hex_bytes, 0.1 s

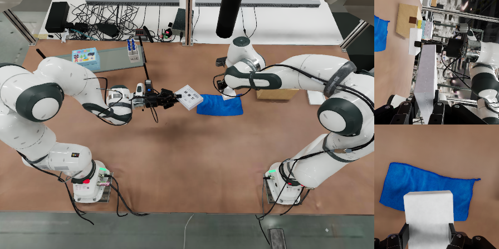R 249 961 640, 4 100 0, 97 -4 23, 59. L -21 889 540, 100 -2 8, -4 -99 17, 25. Camera 1159, 2 91 40, 100 -2 0

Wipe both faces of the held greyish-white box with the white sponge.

7FE80285B8007FF7DFC678017F9801802801830FFE
